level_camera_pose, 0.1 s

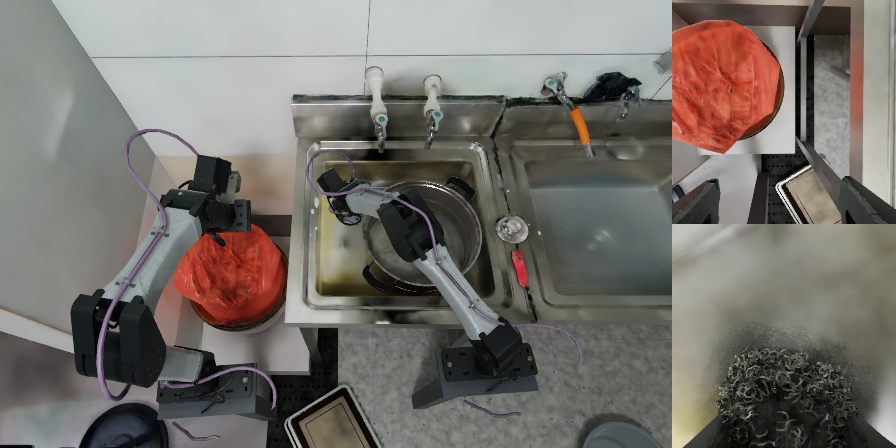R 29 1121 633, 9 91 41, 89 11 -45, 40. L -239 822 442, 5 92 40, 100 -6 0, 53. Camera 1137, -1 89 46, 100 1 0
R507780408509591541589511455040 L440705361505592540600494500053

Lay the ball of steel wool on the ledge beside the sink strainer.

R506769408512590542588510453000 L440706360505592540600494500054
